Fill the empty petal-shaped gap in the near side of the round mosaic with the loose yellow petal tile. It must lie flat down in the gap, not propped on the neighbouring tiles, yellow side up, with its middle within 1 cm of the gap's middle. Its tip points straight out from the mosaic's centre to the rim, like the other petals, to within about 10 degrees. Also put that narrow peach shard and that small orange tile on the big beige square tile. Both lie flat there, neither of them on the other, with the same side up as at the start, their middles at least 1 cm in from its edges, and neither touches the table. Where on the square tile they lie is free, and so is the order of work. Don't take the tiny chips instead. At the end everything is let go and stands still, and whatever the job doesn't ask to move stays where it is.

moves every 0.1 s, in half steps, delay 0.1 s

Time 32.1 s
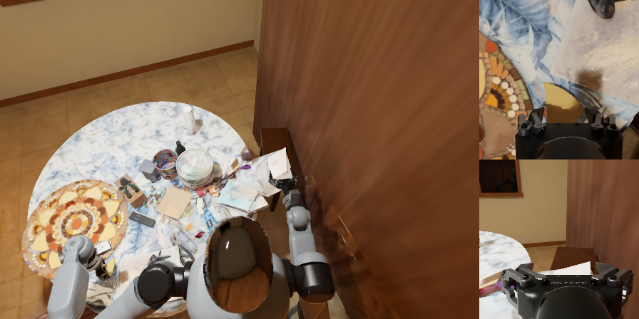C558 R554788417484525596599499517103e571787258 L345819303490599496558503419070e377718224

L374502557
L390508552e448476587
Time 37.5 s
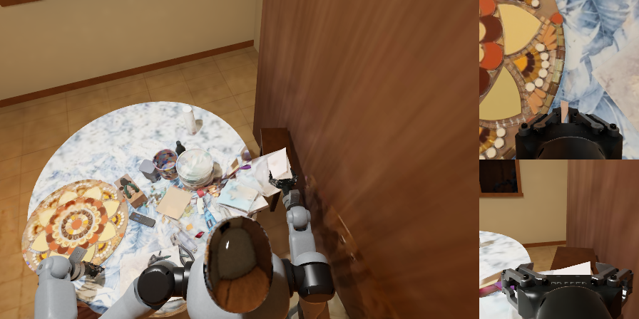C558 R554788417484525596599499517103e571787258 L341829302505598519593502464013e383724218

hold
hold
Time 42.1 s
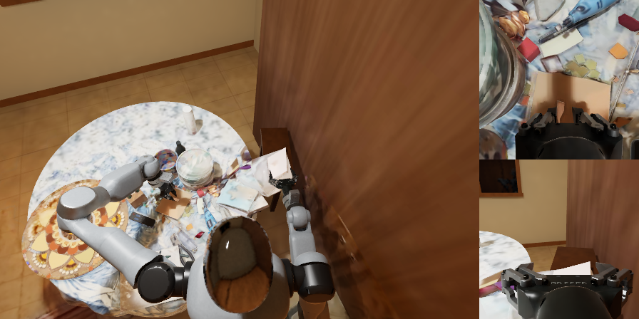C558 R554788417484525596599499517103e571787258 L419817387523597502489505401027e369695316

L555494401501448479520
L556496408502446477520
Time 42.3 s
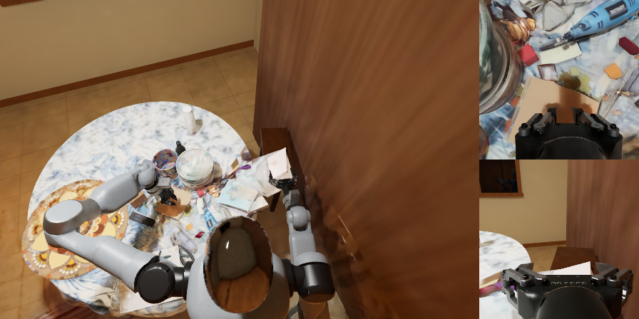C558 R554788417484525596599499517103e571787258 L422817377529595508510505401033e363697304

L557496406502446477513
L556496403502446477500
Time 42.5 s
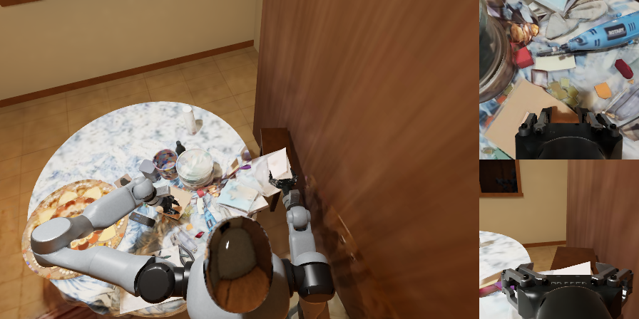C558 R554788417484525596599499517103e571787258 L426817368533593516532505405045e360700290

L554504407500456481500
L550516414499466485500
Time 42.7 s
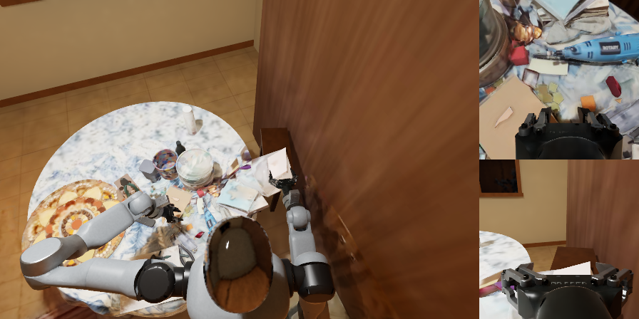C558 R554788417484525596599499517103e571787258 L431817359536590523549503413045e358703278

L535524444499484491500
L518532468
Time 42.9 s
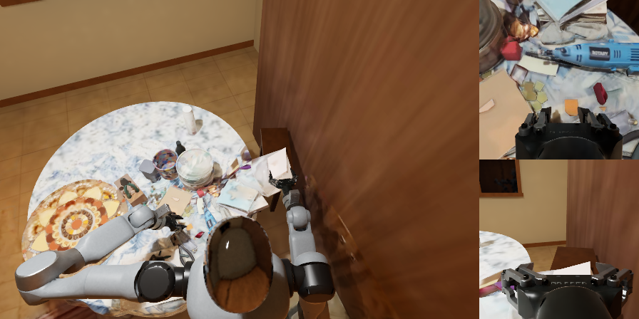C558 R554788417484525596599499517103e571787258 L435820352538589526555501417045e358704273

L505520493
L499510496
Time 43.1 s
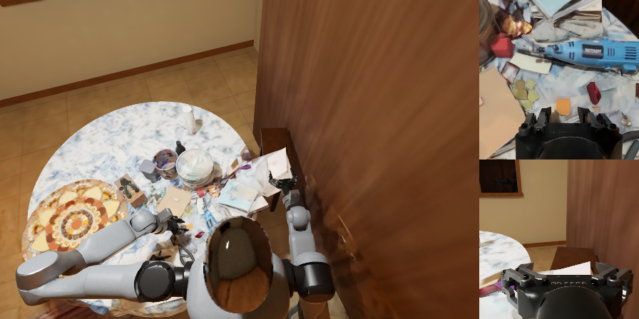C558 R554788417484525596599499517103e571787258 L436822351538589526555501416045e358704274

hold
hold
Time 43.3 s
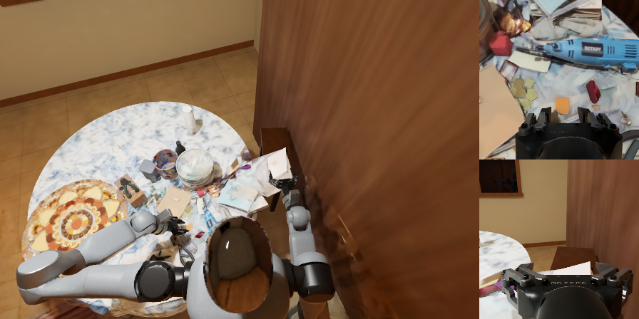C558 R554788417484525596599499517103e571787258 L435822351538589526555501416045e358704275

hold
L508508507
L518514515500502500500
L513522511
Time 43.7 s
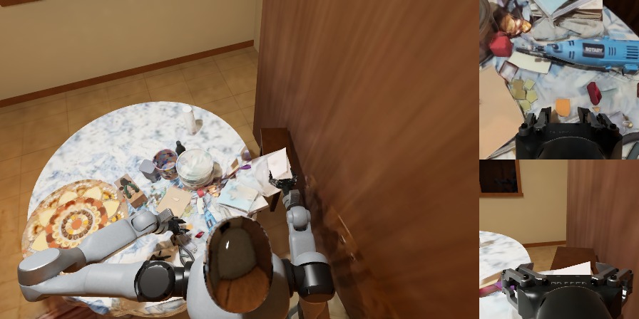C558 R554788417484525596599499517103e571787258 L437823353538589526555501416045e358703277

L503530503
L499526497
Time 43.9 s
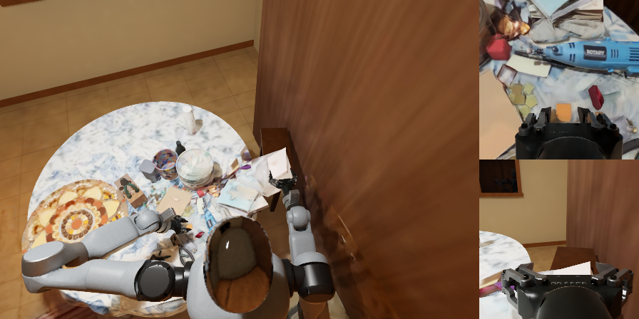C558 R554788417484525596599499517103e571787258 L438826354538589526554501416045e358703282

L498516499
L500508500
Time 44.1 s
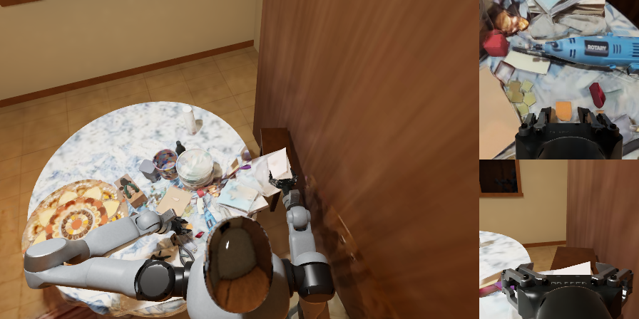C558 R554788417484525596599499517103e571787258 L438828354538589525554501416045e358703284

L498506499
L500504500500500500470
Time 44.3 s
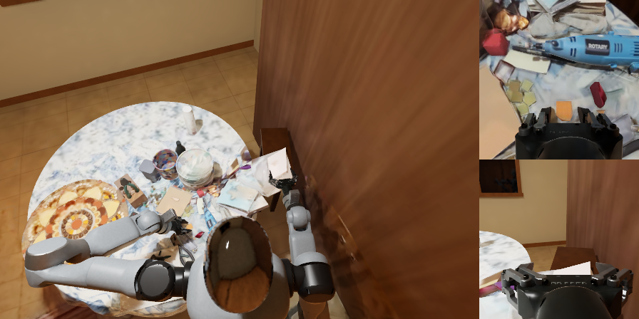C558 R554788417484525596599499517103e571787258 L438828353538589525554501416045e359703285

L500502500500500500470
L500500500500500500479
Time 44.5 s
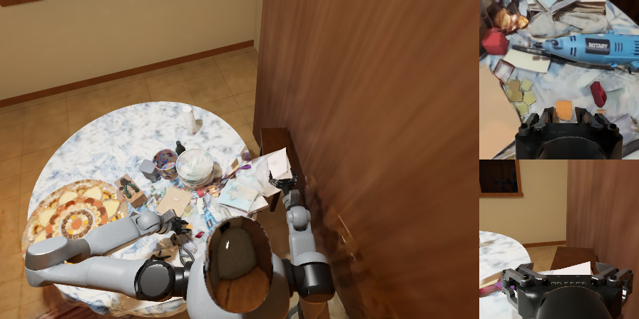C558 R554788417484525596599499517103e571787258 L438828354538589526554501416028e359703285

L500500500500500500488
L500500500500500500488
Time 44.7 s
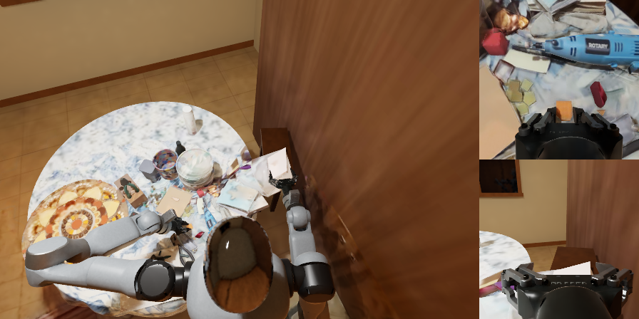C558 R554788417484525596599499517103e571787258 L438828354538589526554501416028e359703285

L500500500500500500488
L500490500
L500478500
L501462503
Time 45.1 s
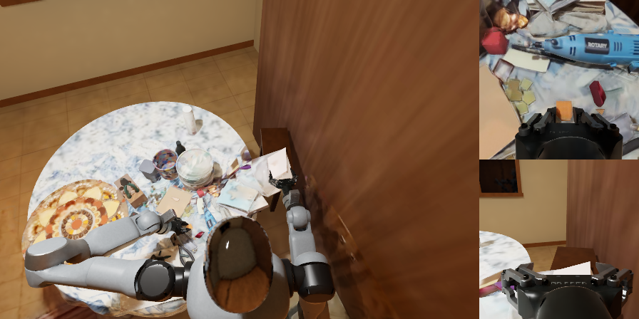C558 R554788417484525596599499517103e571787258 L438827353538589525554500416028e358703283

L503452503
L503468503
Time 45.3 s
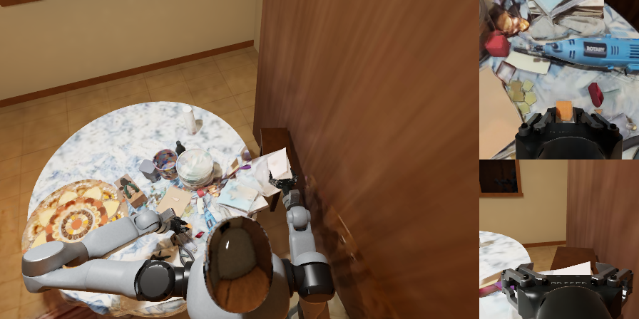C558 R554788417484525596599499517103e571787258 L437823353538589525554500416028e358703280

L505486504
L501496503
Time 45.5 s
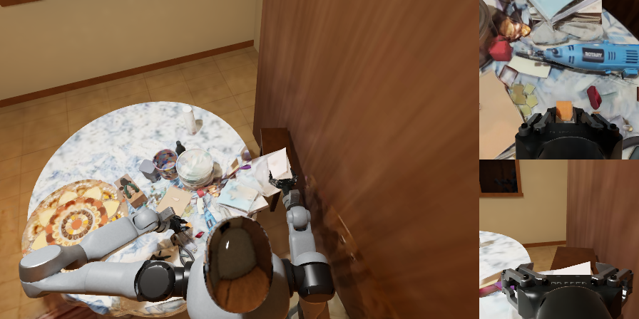C558 R554788417484525596599499517103e571787258 L438821353538589525554501416028e358703278

L501496503
L501496503
L501496503
hold
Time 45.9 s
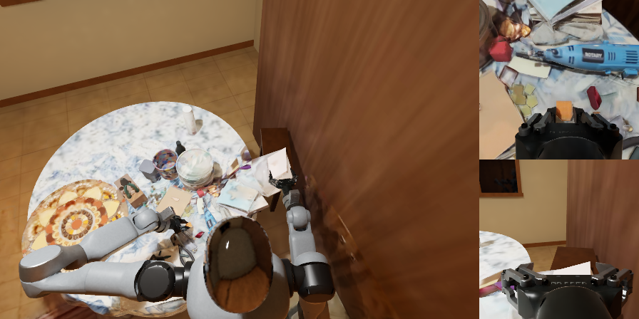C558 R554788417484525596599499517103e571787258 L438821353538589525554501416028e358703278

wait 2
L490482509500504500490
L480466520500508500490
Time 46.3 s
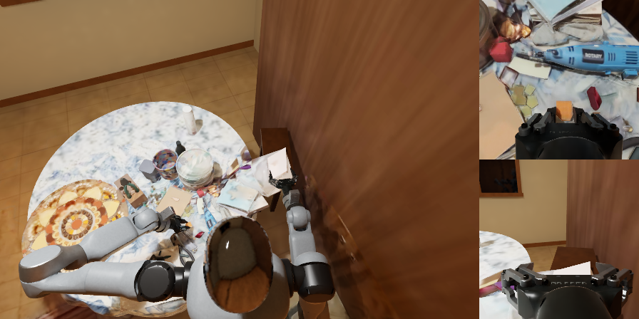C558 R554788417484525596599499517103e571787258 L438820353539589524552500415028e358703277

L453474555502522501490
L431492575502536501490
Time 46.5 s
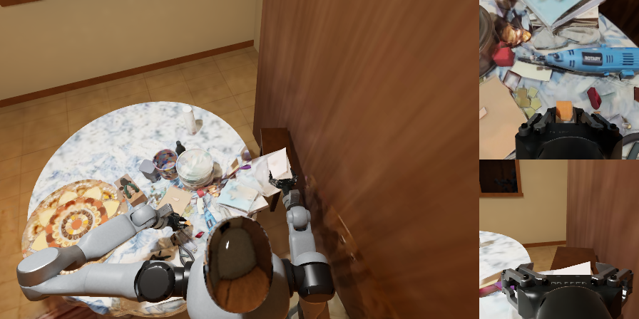C558 R554788417484525596599499517103e571787258 L436816356542588520545499411028e358703279

L408502599503544503490
L401506600503550503490
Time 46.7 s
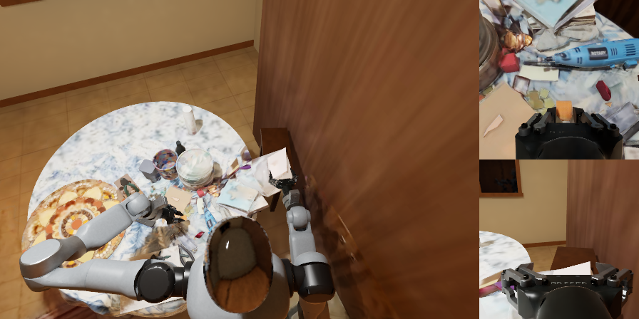C558 R554788417484525596599499517103e571787258 L430816363544588515533500406028e359702285

L408520592502542505490
L417538577501530504490
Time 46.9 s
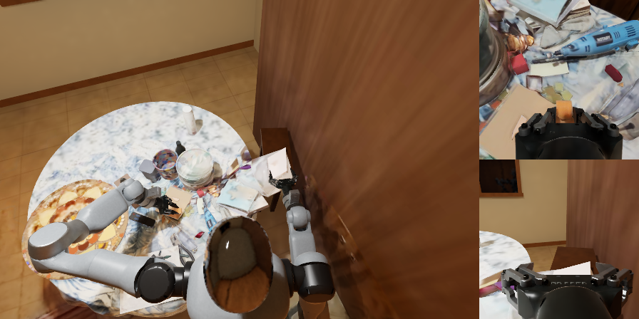C558 R554788417484525596599499517103e571787258 L423816373547588508514501401028e361700296

L447548541499514504490
L467548520
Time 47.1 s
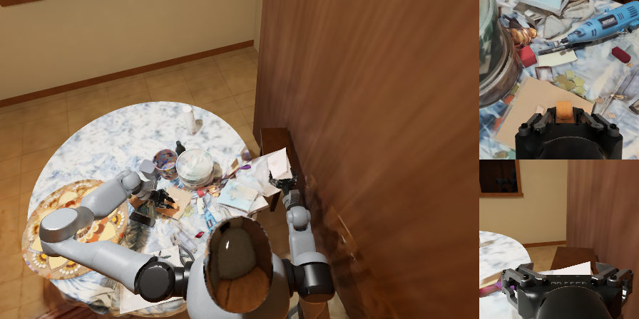C558 R554788417484525596599499517103e571787258 L417820379546588504505502400028e364699306

L489536502
L496524501
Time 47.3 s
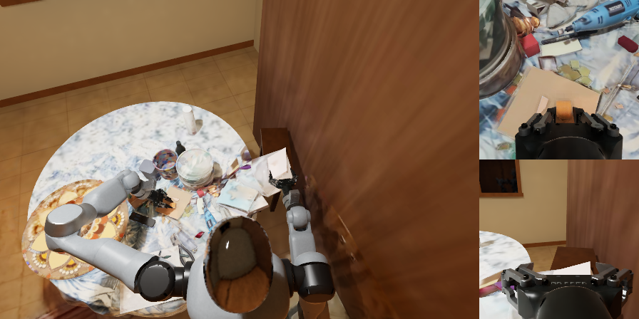C558 R554788417484525596599499517103e571787258 L414825380546589503505501400028e365700309

L497514501500502500515
L499508497500502500515e507490515
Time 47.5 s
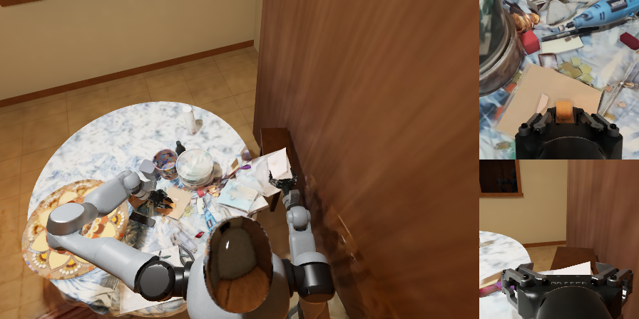C558 R554788417484525596599499517103e571787258 L414826381546589503504501400030e366700311

L498504499500500500512e506488513
hold
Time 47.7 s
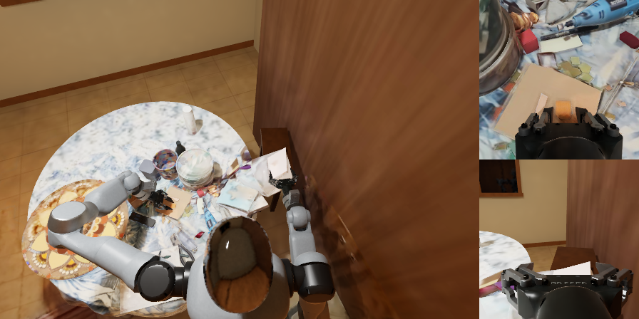C558 R554788417484525596599499517103e571787258 L414826380546589503504501400041e366700311

hold
hold
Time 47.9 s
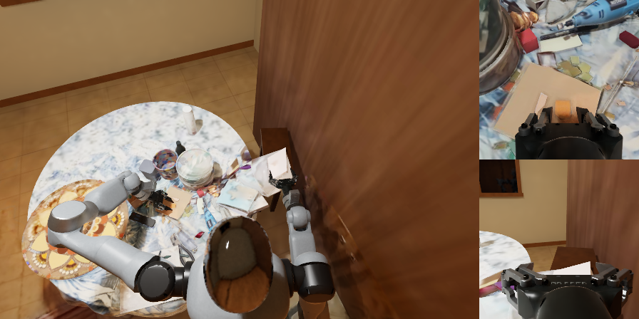C558 R554788417484525596599499517103e571787258 L414826381546589503504501400042e366699312

L500490500
L500478500
L494450500
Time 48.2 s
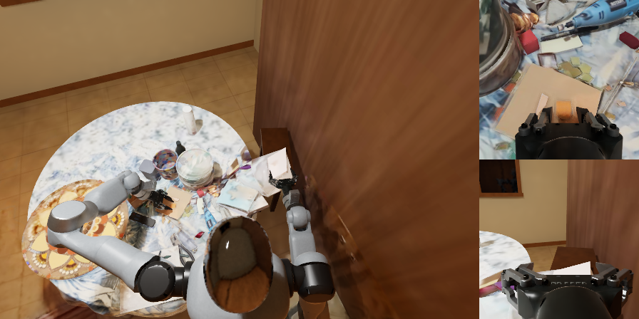C558 R554788417484525596599499517103e571787258 L414824381546589503504501400042e366698310

L485428499
L480428503
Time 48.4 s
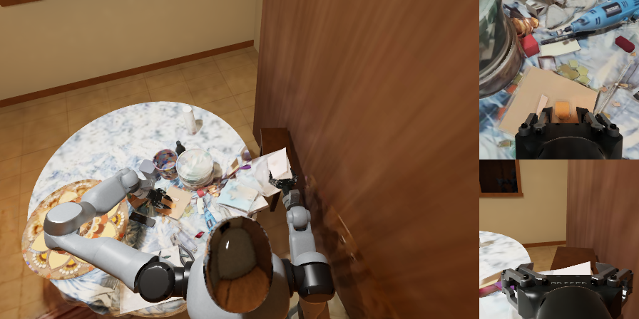C558 R554788417484525596599499517103e571787258 L412817380545589503504501400042e364697307

L478436503
L483460500
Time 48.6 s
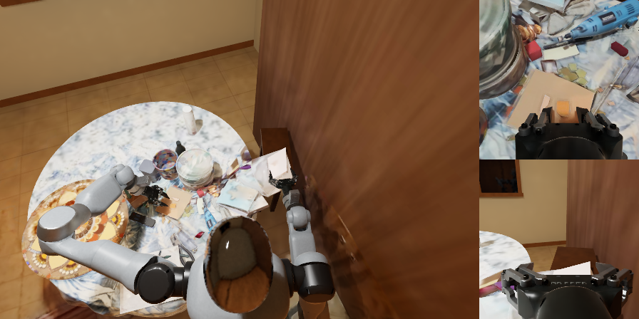C558 R554788417484525596599499517103e571787258 L410811380546589503504501400042e363696304

L490476503
L496492499
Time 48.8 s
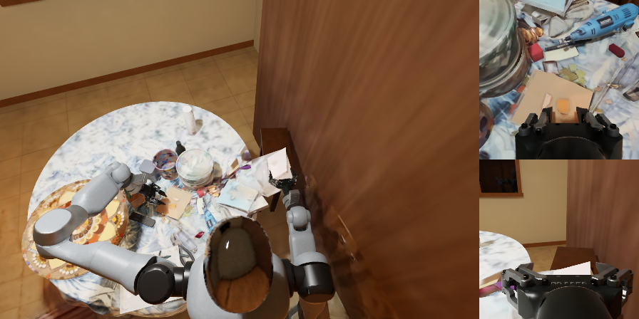C558 R554788417484525596599499517103e571787258 L409808381546589503504501400042e363695302

L498496499
hold
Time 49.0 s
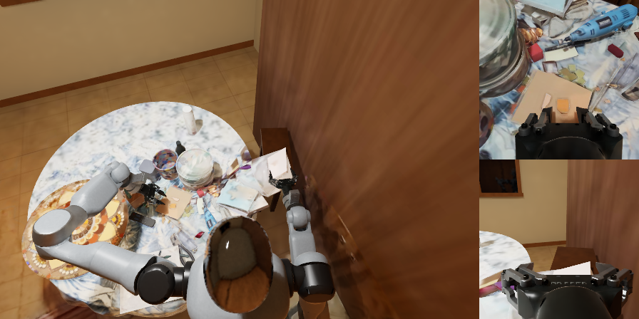C558 R554788417484525596599499517103e571787258 L408808381546589503504501400042e363695302

hold
hold
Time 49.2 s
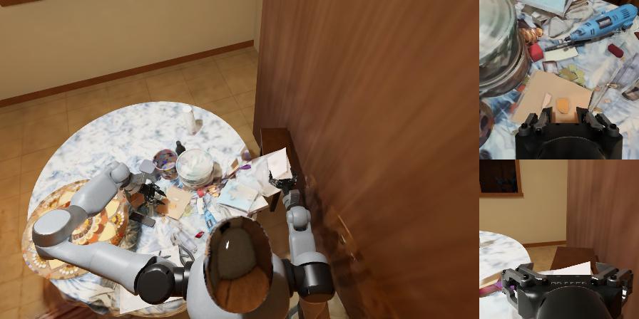C558 R554788417484525596599499517103e571787258 L408808381546589503504502400042e362695302

hold
hold
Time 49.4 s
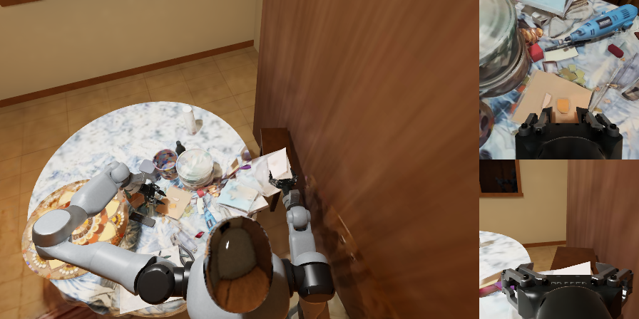C558 R554788417484525596599499517103e571787258 L408808381546589503504502400042e362695302

hold
hold
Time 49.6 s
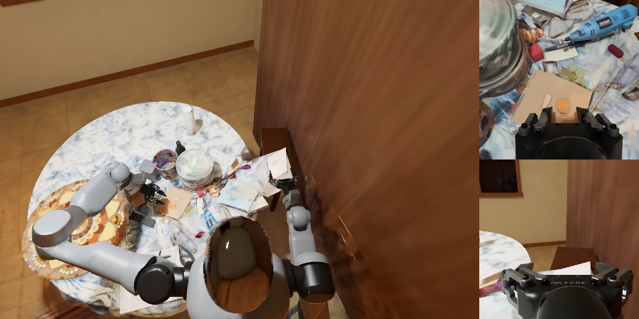C558 R554788417484525596599499517103e571787258 L408808381546589503504502400042e362695302

hold
hold
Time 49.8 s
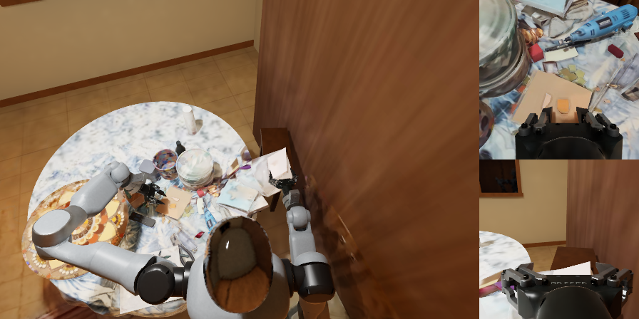C558 R554788417484525596599499517103e571787258 L408808381546589503504502400042e362695302

hold
hold
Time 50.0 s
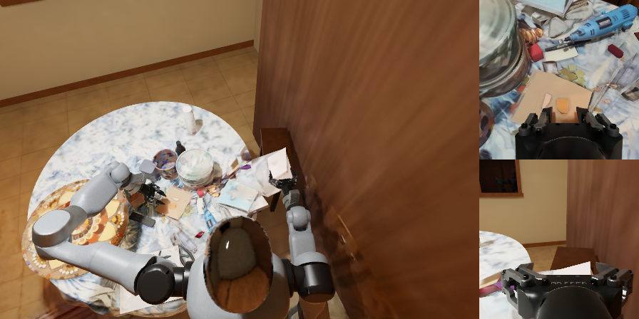C558 R554788417484525596599499517103e571787258 L408808381546589503504501400042e362695302

hold
hold
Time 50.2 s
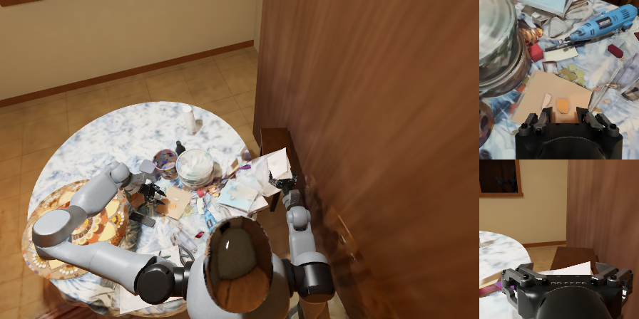C558 R554788417484525596599499517103e571787258 L408808381546589503504501400042e362695302

done
